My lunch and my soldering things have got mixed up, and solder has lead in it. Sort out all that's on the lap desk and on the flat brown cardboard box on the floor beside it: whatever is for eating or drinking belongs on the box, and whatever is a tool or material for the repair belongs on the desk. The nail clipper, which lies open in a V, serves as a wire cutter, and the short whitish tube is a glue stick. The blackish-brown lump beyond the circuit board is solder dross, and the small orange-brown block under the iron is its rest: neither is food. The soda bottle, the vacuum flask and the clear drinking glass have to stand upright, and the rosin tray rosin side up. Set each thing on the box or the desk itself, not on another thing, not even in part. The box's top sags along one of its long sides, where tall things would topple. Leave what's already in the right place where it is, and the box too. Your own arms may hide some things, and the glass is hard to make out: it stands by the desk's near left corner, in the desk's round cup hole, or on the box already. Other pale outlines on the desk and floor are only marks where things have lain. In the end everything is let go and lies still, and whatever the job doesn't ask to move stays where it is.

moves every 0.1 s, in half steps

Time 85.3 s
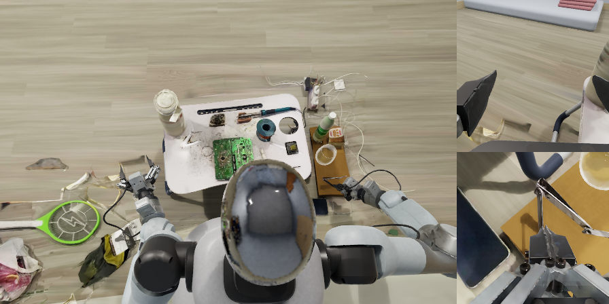C571 R615853331451577541565500576001e648718251 L413765333459527587590499543093e435730179

R492426503
R482398505
R473380505502500501499
R457372507
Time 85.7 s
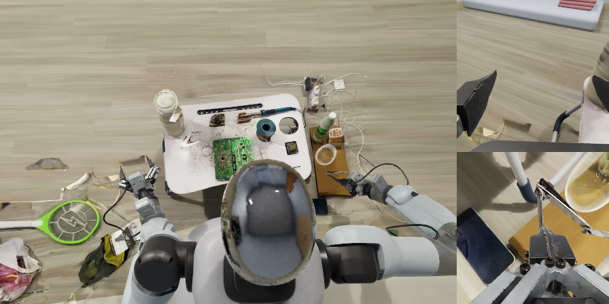C571 R614832332452577543566499575001e654699250 L413765333459527587590499543093e435730179

R446374504500500500499
R428380505
R416386506
R396404506501498503499
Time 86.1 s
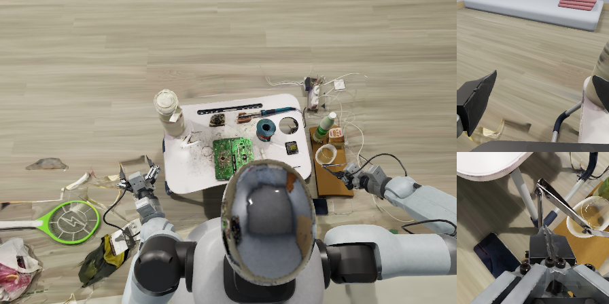C571 R601810334454577543567499574001e655679251 L413765333459527587590499543093e435730179

R386414510
R368434506
R364446509
R357460505502496505499
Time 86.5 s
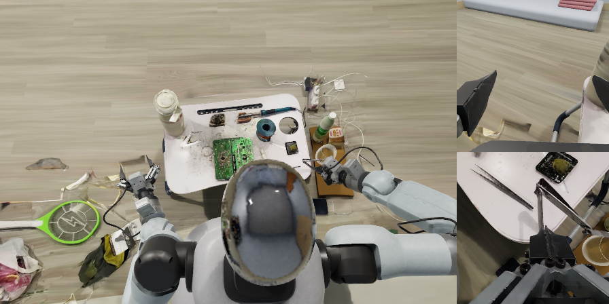C571 R577799335454578543567499574001e655679251 L413765333459527587590499543093e435730179

R356466507502496505499
R356476507
R355480509
R355484509503496503499e458672505
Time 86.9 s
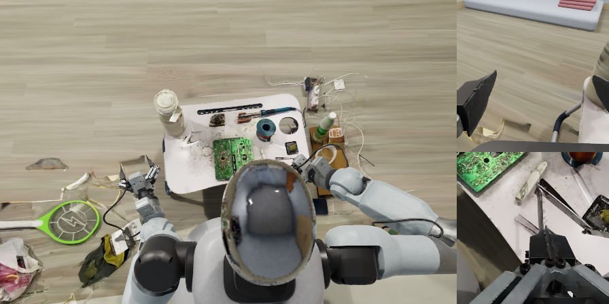C571 R550796336453578542566499575001e652704253 L413765333459527587590499543093e435730179

R355486509503496503499e443670520
R357490510
R359496506501496503499
R360500503501492503499e443538645
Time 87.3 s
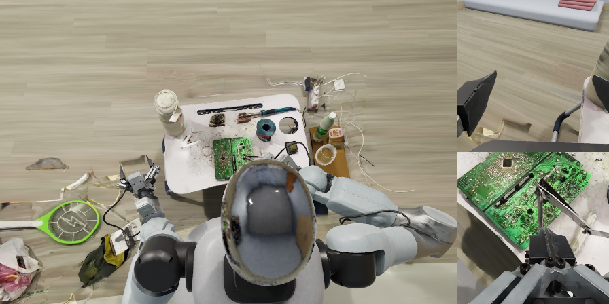C571 R522795337451577542566501575001e640728267 L413765333459527587590499543093e435730179

R366504505503492499499
R368508506501494498499
R364508504
R367510508502496501499
